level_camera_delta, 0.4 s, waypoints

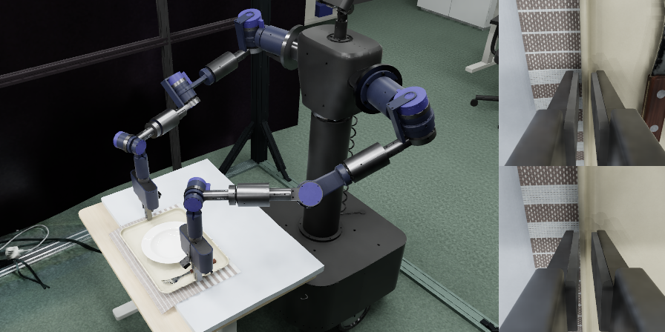R -380 1277 1532, 0 100 0, 55 0 -84, 7. L -169 1276 1222, -1 100 0, -55 -1 84, 7. Camera 1310, 0 56 83, 100 0 0

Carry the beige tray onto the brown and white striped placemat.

R499504500500501500521 L499504499500500499521
